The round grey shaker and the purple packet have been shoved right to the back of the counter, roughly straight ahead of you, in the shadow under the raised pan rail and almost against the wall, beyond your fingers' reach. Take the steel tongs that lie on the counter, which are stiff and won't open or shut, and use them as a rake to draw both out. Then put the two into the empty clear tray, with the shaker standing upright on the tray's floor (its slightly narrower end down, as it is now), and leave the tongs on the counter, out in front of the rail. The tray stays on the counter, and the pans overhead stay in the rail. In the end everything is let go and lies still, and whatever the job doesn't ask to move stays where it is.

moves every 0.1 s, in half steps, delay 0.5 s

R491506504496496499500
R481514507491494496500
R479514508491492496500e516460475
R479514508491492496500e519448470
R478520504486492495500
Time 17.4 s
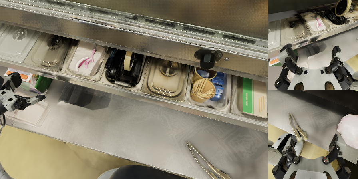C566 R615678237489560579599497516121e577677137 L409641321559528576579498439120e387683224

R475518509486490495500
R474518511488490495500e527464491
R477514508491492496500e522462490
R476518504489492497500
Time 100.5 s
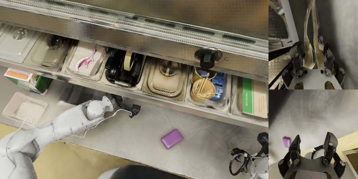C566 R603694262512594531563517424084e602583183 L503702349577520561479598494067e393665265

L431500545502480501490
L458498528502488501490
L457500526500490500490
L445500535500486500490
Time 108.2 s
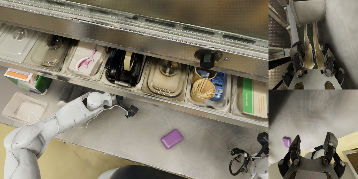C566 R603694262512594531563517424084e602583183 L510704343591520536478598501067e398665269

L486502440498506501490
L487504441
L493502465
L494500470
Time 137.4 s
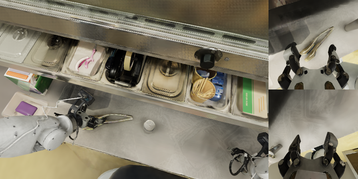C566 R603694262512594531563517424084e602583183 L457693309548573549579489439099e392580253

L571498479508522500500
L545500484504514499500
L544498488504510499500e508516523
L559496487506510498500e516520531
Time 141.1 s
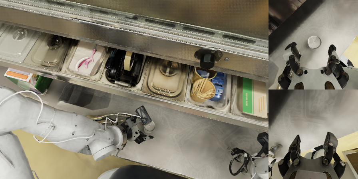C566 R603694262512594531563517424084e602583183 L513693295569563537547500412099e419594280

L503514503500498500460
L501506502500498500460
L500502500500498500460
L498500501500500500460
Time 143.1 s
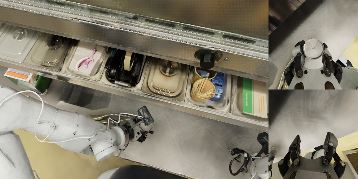C566 R603694262512594531563517424084e602583183 L514691294568563537548499412051e418594280

L451500517503506497490
L432506524
L426506526
L426506526499498498490
L451504517e453506477
L451504517498492501490e452508475
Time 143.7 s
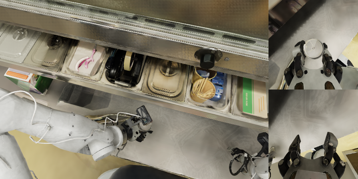C566 R603694262512594531563517424084e602583183 L512690294570562536546500411051e414593278

L441502520496488499490
L431504522494486500490
L429504523492480502490
L428502525493476504490
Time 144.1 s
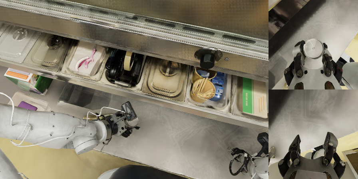C566 R603694262512594531563517424084e602583183 L499691299571560536545500411051e402592272

L435502521493476504490
L435502521493476504490e458506459
L431502522491474504490e459508455
L438500523492476502490
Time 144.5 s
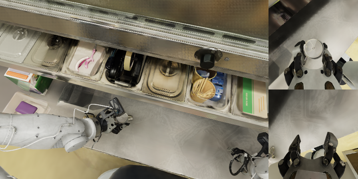C566 R603694262512594531563517424084e602583183 L487691303568562540552497415051e392593266

L438500523494474502490
L431502522493472504490
L437500519493476504490
L437496521495474503490
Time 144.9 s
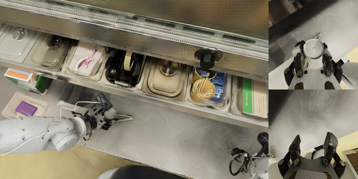C566 R603694262512594531563517424084e602583183 L473692307558566547566495425051e385593258

L430494525497470503490
L443496519499476502490e487498473
L443492519499474502490e487500473
L435488521501468502490
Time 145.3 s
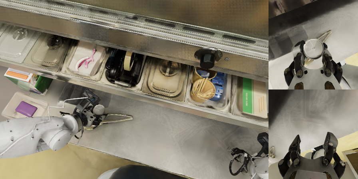C566 R603694262512594531563517424084e602583183 L460692312548570553579492439051e380592251

L452490515502478501490
L452490513501478502490
L436488517501468502490
L453488517502476501490
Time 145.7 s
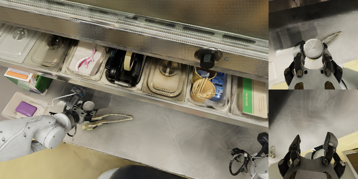C566 R603694262512594531563517424084e602583183 L447691316536572559589493455051e378590245

L452490515502476501490
L437488519502468501490
L452490515502478499490
L452490513502476501490
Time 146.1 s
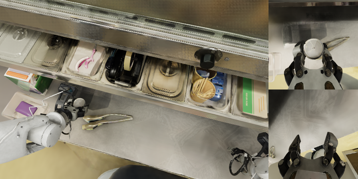C566 R603694262512594531563517424084e602583183 L436689319523573565596494473051e377589241

L435490511502466501490
L457492509502478501490
L457494503502478501490
L442494499502466501490
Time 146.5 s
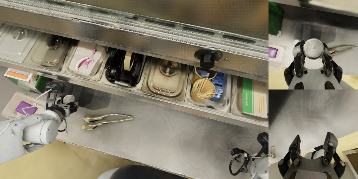C566 R603694262512594531563517424084e602583183 L425687322509572569600495492051e376589238

L433496491503462503490
L437498488503462503490
L438500483503462503490e497506503
L440500485505464503490e502500508
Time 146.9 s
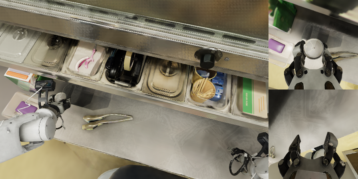C566 R603694262512594531563517424084e602583183 L415685324496570571599496510051e375590236

L436498484503464505490
L436500484503462503490
L463500493502478501490e507492513
L469500494501482502490e517478516
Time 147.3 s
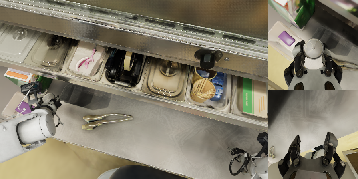C566 R603694262512594531563517424084e602583183 L402684322475569568593498537051e372594234

L458496490502476506490
L458498490503476503490
L478502495501488502490e521474515
L481500497501490502490e528462521
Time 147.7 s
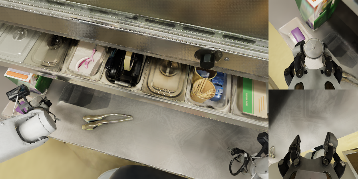C566 R603694262512594531563517424084e602583183 L390684319457566561581498559051e371596235

L476498496501488504490
L476500496501488502490
L483500498501490502490e527472518
L485498498502492501490e537462521
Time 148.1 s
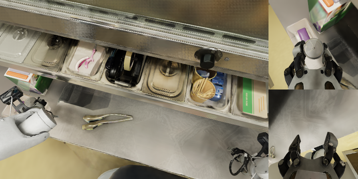C566 R603694262512594531563517424084e602583183 L383684317447565555572499570051e373595238

L485498498501494502490
L484500496499494502490
L487500497501494502490e525478516
L487498499501492502490e529474517
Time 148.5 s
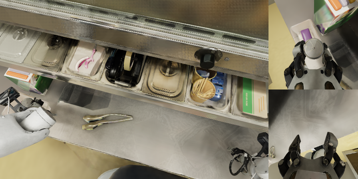C566 R603694262512594531563517424084e602583183 L380684316443564551566499575051e377590240

L490498501
L494498502
hold
hold
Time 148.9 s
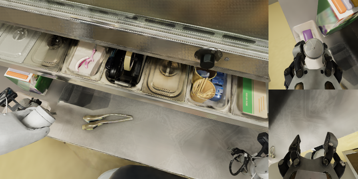C566 R603694262512594531563517424084e602583183 L377684315440563549563499578051e381586243

hold
hold
L496514501
L494526502
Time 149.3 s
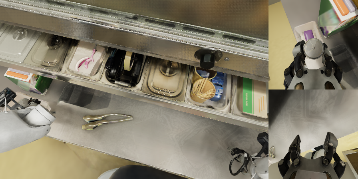C566 R603694262512594531563517424084e602583183 L376684315438563547561500580051e384584246

L496542501
L496550501e497528534
L498556501e497532536
L500554500
L501550498
L501546498
L500534500
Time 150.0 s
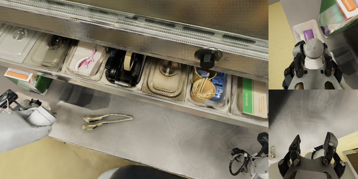C566 R603694262512594531563517424084e602583183 L375689315438563547560499580051e383588249

L500526500
L501512502502500499522
L502504499500500500522
L502500501500502500518
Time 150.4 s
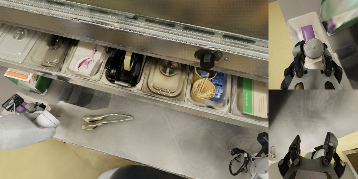C566 R603694262512594531563517424084e602583183 L375699315438563547560500580051e381595255

hold
hold
hold
hold
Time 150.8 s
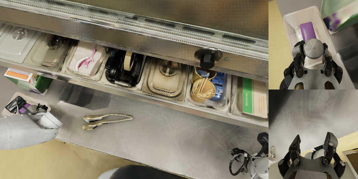C566 R603694262512594531563517424084e602583183 L375703315438563547560499580060e380599257

L501488498
L503476495
L507458494
L511446493
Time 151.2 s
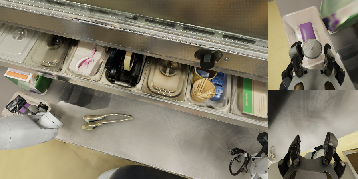C566 R603694262512594531563517424084e602583183 L375703316438563548561499579071e380598256

L514436492
L516434490
L519430487
L521426486
L513454493
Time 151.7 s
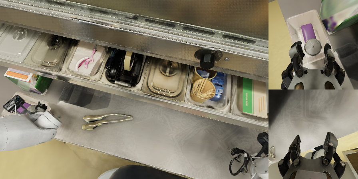C566 R603694262512594531563517424084e602583183 L376698314438563547561500579071e382593254

L504484499e514482492
Le509492504
hold
hold
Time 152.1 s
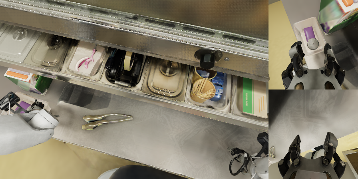C566 R603694262512594531563517424084e602583183 L380684312438563547561500580071e385583247

hold
hold
hold
hold
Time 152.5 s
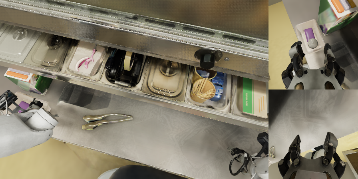C566 R603694262512594531563517424084e602583183 L381680311438562548561499579071e388579244

hold
hold
hold
hold
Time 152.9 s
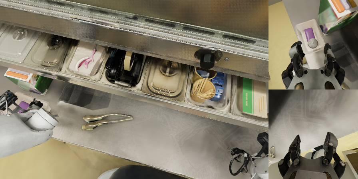C566 R603694262512594531563517424084e602583183 L381680311438563548561499579071e388579244

hold
hold
hold
hold
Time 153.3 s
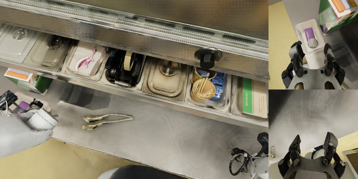C566 R603694262512594531563517424084e602583183 L381681311438563548561499579071e388579244

done
